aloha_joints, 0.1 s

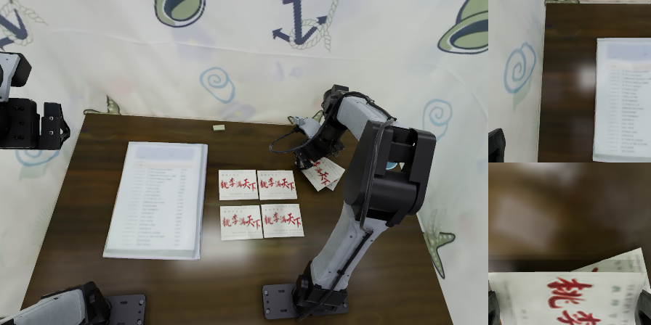R joints -13 117 83 -56 0 -41, 365 -313 30, -1 0 -100, 47 -88 0, 89. L joints 13 76 97 -84 5 12, 269 276 309, 46 1 -89, 0 -100 -2, 98. Camera -3 -5 706, 47 -14 -87, -7 -99 12
[0.227, 1.327, 1.698, -1.471, 0.089, 0.209, 1.00, -0.220, 2.038, 1.445, -0.986, -0.001, -0.713, 0.91]

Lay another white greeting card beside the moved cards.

[0.227, 1.327, 1.698, -1.471, 0.089, 0.209, 1.00, -0.135, 1.975, 1.464, -1.008, -0.005, -0.764, 0.84]
